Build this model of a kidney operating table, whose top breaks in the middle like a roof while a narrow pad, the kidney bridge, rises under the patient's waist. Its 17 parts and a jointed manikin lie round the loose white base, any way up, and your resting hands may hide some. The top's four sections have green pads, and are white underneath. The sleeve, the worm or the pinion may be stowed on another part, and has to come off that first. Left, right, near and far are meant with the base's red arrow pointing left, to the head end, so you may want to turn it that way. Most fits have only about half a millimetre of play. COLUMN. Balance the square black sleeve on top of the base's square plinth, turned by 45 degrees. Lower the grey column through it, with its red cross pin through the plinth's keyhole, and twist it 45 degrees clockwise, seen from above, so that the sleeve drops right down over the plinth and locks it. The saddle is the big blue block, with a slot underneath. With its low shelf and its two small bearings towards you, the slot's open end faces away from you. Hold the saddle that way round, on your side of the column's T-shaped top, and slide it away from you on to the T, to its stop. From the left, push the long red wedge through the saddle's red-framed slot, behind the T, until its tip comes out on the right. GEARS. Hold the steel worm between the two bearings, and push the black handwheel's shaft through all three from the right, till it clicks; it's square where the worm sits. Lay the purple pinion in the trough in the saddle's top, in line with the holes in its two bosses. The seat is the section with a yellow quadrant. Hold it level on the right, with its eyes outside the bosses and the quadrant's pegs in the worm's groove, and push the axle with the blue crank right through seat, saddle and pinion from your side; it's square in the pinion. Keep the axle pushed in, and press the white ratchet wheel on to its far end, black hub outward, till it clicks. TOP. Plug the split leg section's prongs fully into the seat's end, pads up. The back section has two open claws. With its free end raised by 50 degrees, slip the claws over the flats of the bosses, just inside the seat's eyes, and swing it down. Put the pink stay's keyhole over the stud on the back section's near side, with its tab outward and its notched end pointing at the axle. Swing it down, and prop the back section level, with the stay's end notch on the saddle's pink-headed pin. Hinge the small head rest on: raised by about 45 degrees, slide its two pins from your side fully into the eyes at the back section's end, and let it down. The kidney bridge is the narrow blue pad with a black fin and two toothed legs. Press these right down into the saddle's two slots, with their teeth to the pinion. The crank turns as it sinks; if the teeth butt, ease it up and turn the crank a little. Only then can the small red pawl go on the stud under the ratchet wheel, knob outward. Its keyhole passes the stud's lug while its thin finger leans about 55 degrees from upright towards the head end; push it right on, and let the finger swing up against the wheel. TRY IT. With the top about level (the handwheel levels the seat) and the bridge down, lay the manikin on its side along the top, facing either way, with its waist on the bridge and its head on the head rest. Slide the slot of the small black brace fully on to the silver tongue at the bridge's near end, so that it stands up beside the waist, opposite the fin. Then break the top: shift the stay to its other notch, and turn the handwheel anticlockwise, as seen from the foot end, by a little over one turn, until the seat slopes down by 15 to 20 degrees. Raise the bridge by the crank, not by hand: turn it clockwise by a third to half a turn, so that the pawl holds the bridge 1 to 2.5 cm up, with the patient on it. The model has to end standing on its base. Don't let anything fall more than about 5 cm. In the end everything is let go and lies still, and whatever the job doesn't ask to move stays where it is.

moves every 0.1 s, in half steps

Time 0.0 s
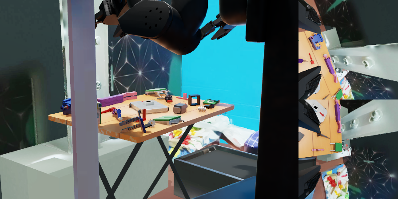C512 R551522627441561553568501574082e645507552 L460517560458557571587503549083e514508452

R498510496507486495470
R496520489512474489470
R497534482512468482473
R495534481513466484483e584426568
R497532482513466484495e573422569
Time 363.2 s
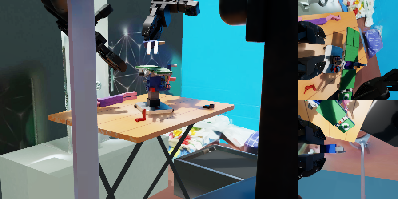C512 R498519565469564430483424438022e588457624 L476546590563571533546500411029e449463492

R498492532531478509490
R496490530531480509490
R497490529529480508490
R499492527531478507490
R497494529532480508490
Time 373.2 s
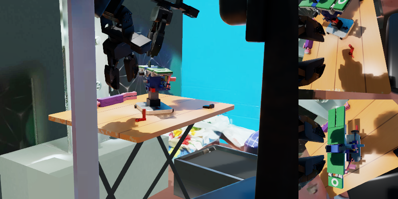C512 R500533587473596493530501405034e580443623 L480554553505588547428536440044e452454454

L526516477511522524500
L527520476512524523500
L530520475511524522500
L532520477510522523500
L532522479511522524500
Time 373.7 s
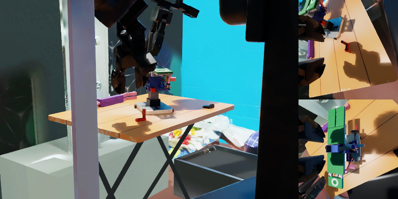C512 R500533587473596493530501405034e580443623 L486558550496582557411523461044e454456451

L538524482512524523500
L537524483511522522500
L531522487508516519500
L527520489507514513500
L516512493503508505500
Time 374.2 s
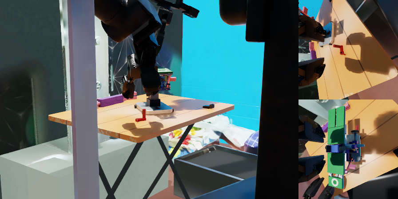C512 R500533587473596493530501405034e580443623 L493562547493575565403510478044e455461452

L512510492501506506500
L511508496504506508500
L513510493504508508500
L511510493502508507500
L511508496502506507500
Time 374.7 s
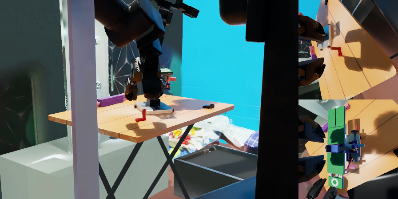C512 R500533587473596493530501405034e580443623 L495564547492573568401504484044e455463453

L512510494504506508500
L509508495503504505500
L504506495
hold
hold
hold
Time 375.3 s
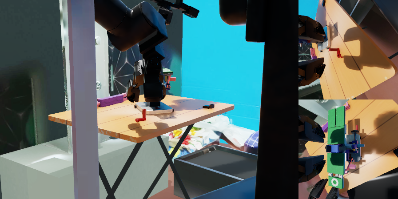C512 R500533587473596493530501405034e580443623 L497565546492571570401501487044e455465454

L498516509500500500479
L498532519502500501479
L499524514500500500483
L499520514500500500493
L496522517
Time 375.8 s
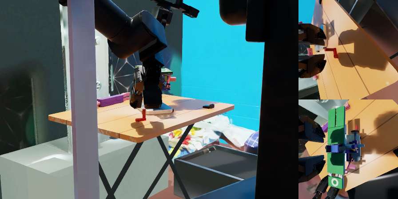C512 R500533587473596493530501405034e580443623 L497570549491571570401501487024e455469458

L497518516
L497514513
L497512513
L499510514
L500506510
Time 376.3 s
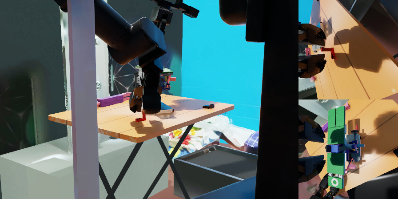C512 R500533587473596493530501405034e580443623 L496574552491571570401501487023e455472462

L499506507
L498508509
L498508512
L498506512
L498502506503498500476
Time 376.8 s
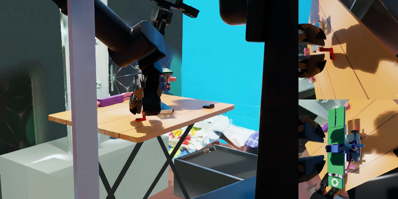C512 R500533587473596493530501405034e580443623 L496576554491571570401501487020e456474464

L499500502503498500476
L500500500500500500484
L499500502500500500490
L499500502500500500490
L499500502500500500490
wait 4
R510462503 L500474500
R522422508 L500448500
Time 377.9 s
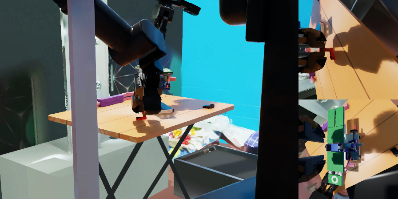C512 R502531586474596492530500405034e581442623 L496575554491571570401501487010e456473463

R510438510 L494446511499494489490
R499478504 L489460517498490480490
L486472524496486473490
L484480526495484468490
L483482530496484466490
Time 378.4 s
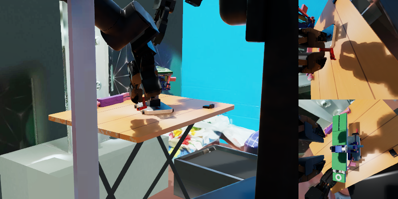C512 R503522588473596493530501405034e583438624 L495566557500574567405520478010e454467460

L480484528497484469490
L479484529497484469490
L480486528495484468490
L480486528495482468490
L480484528495482468490
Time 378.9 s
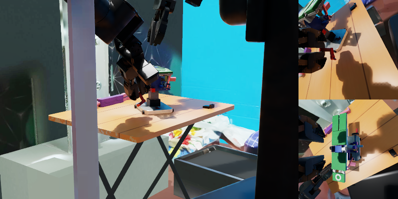C512 R503523588473596493530501405034e583438624 L492563564515575564421548461010e452463461

L482486526495484468490
L480486528495484468490
L482486529495484468490
L483484530495484468490
L483486527495484468490
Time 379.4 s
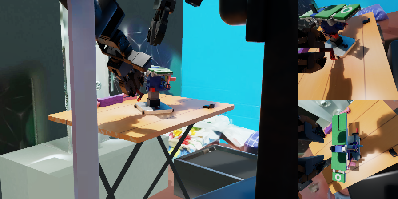C512 R503523588473596493530501405034e583438624 L489561570528573563443565450011e451462464

L483486527495484468490
L483486527495484468490
L485486529495484468490e502514514
L485486529495484468490e503516515
L487488526496484466490
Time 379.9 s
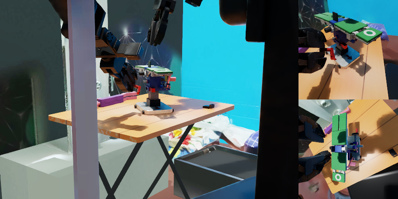C512 R503523588473596493530501405034e583438624 L486557577541565565476576439011e450465468

L487490526495484465490
L486492524494484467490
L487490523495486471490
L491492518496488473490
L493494515496490479490
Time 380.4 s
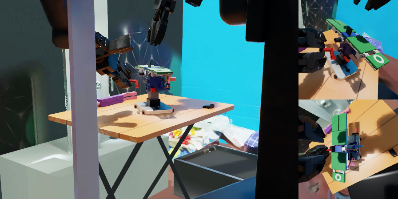C512 R503523588473596493530501405034e583438624 L483555582548556567503576435011e451467473

L495498509499494489490
L498498506498496490490
L497496507497494487490
L495496509497494485490
L495498509497494485490
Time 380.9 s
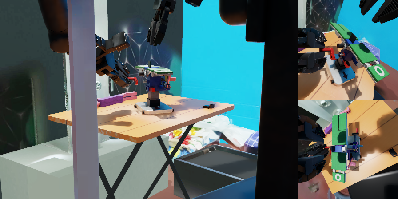C512 R503523588473596493530501405034e583438624 L482553585551551569516574434011e451469476

L497500507497494487490
L500500503499498494490
hold
hold
hold
L509502502
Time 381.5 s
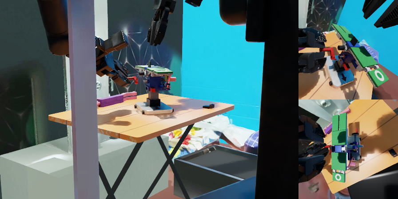C512 R503523588473596493530501405034e583438624 L482553586552549570521572434011e451470477

L513502503497500500490
L517500504
L516498503
L512500502
L512502502
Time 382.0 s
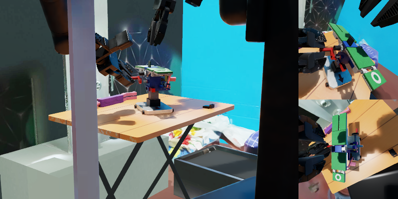C512 R503523588473596493530501405034e583438624 L485553587552550570521572433011e451470477

L513502500499500502490
L508502499
L503502497
L498504496
L498504496
L498504496
L500504497
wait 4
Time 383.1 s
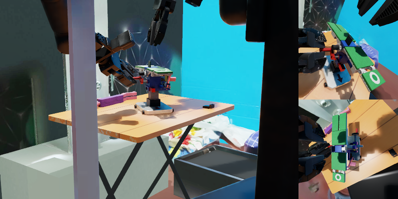C512 R503523588473596493530501405034e583438624 L486553587552550569521572433011e451470477

L503500500497502500490
L506500499
L509496505
L512496507
L511496506
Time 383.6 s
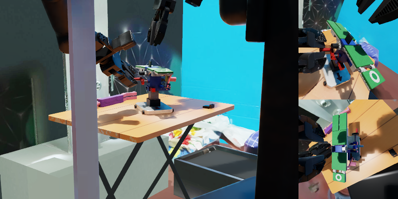C512 R503523588473596493530501405034e583438624 L487554587552552568520571432011e451470477

L507496503
L506496502
L506496502
L506496502
L506496502
L506496502
L504496501
L503498503
L503498503
L503498503
L502498501
hold
L502498501
L502498501
L502498501
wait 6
L498494499499498504490
L494492498499498507490
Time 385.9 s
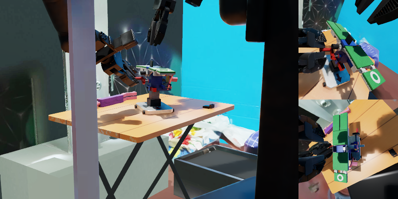C512 R503523588473596493530501405034e583438624 L488553587551552569520571432011e451470477

L494492495499498507490
L493500497
L496500499
L500502500
L504502501
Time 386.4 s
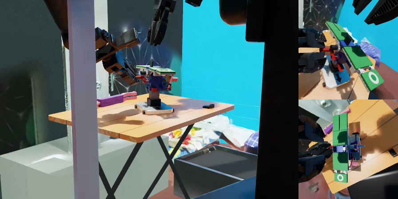C512 R503523588473596493530501405034e583438624 L489552587549553569519571432011e451469475

L507502503
L506502502
hold
hold
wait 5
L500500497
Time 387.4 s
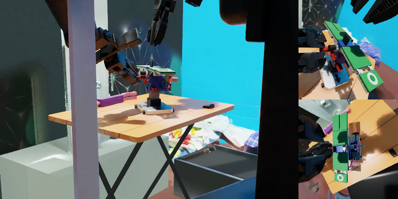C512 R503523588473596493530501405034e583438624 L490552588549553569518571432011e451469475

L500500497500496500490
L506500499
L512500502
L507500501
hold
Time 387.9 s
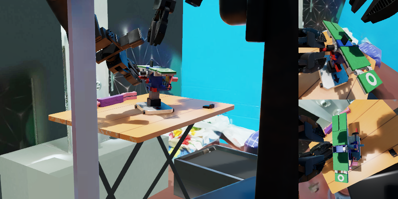C512 R503523588473596493530501405034e583438624 L491552588548554570519571432011e451469475

hold
hold
L502504501487500494490
L502506501473500489490
L499504504470498489490
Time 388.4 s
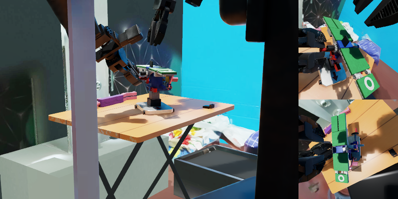C512 R503523588473596493530501405034e583438624 L491554587550559563523561424011e451469477

L499506504470498489490
L499502504482500493490
L499500504
hold
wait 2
L499500502500500500514
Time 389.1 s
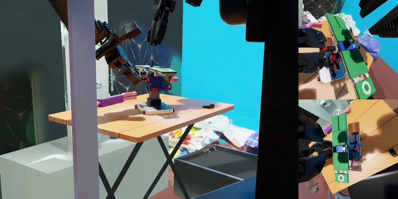C512 R503523588473596493530501405034e583438624 L491554588553563557525552418011e450469480

L500498500500500500513
L500500500500500500511
L498500499500500500505
hold
hold
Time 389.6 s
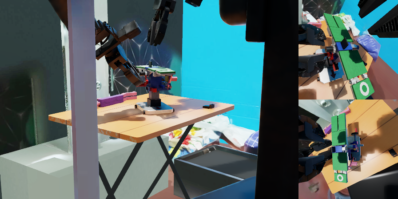C512 R503523588473596493530501405034e583438624 L492554588553563557525552418022e450469479

hold
hold
L488490490
L479478481
L476472476
L478470477
